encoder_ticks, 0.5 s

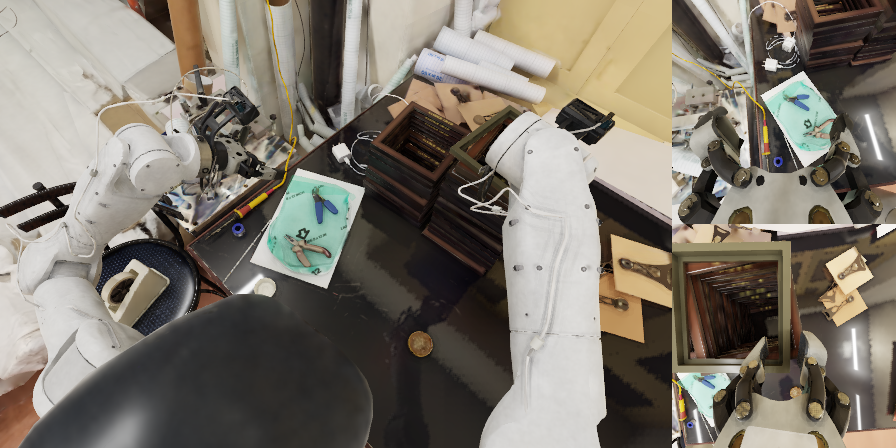R joints 41 -87 -20 -37 16 45 73, 658 -136 306, 62 -16 -77, -24 -97 1, 42. L joints 66 -23 -106 -121 12 12 -74, 464 350 237, 79 -21 -57, -25 -97 1, 120. Camera 148 -67 836, 39 29 -87, 59 -80 0
2509,1060,1819,1621,2227,2562,2878,42,2793,1784,840,675,2187,2184,1208,120

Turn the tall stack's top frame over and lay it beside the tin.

2515,1060,1779,1612,2285,2561,2856,0,2793,1784,840,675,2187,2184,1208,120
